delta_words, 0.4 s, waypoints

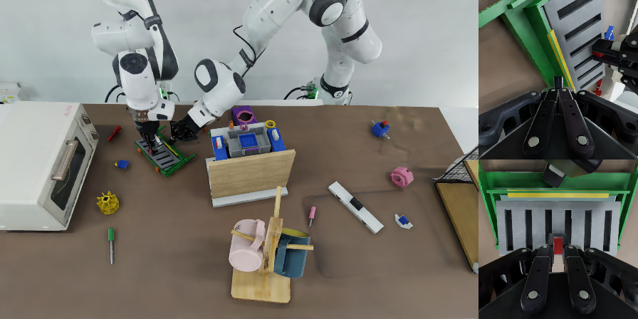R -279 828 631, -6 100 -6, 70 -1 -72, 12. L -227 854 687, -72 68 -16, -65 -73 -18, 0. Camera 884, 2 81 58, 100 -2 0

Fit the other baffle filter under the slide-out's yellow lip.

R right 8 up 2 away 9 ccw 1 close 12 L tipaway 0 close 1
